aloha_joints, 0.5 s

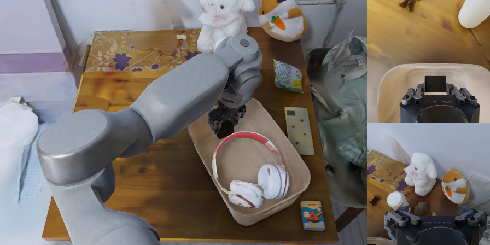R joints -117 -57 66 89 146 -28 22, 665 -216 333, 56 9 -83, 16 -99 -1, 102. L joints -6 -71 64 -76 -156 19 -75, 522 11 68, 12 2 -99, 13 -99 -1, 44. Camera 65 199 878, 53 -10 -84, -29 -95 -8
[-0.096, -1.237, 1.115, -1.318, -2.718, 0.332, -1.302, 0.43, -2.039, -1.002, 1.152, 1.554, 2.554, -0.497, 0.381, 1.00]

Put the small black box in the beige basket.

[-0.039, -1.255, 1.100, -1.264, -2.655, 0.355, -1.267, 0.00, -2.039, -1.002, 1.152, 1.554, 2.554, -0.497, 0.381, 1.00]
